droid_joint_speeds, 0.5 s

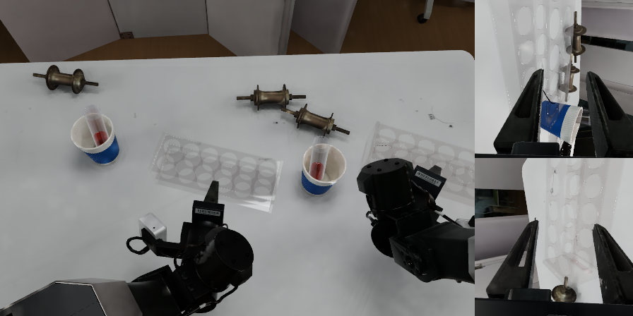R joints 19 104 -32 -17 -52 124, 331 -356 113, 61 -62 -50, -49 20 -85, 47. L joints -60 123 -50 -37 46 -115, 328 8 102, 91 -12 -40, 38 -11 92, 37. Camera 80 -22 755, 44 -2 -90, -4 -100 0

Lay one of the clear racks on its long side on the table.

[0.00, 0.00, 0.00, 0.00, 0.00, 0.00, 0.49, 0.10, 0.23, -0.02, -0.39, -0.03, 0.16, 0.63]
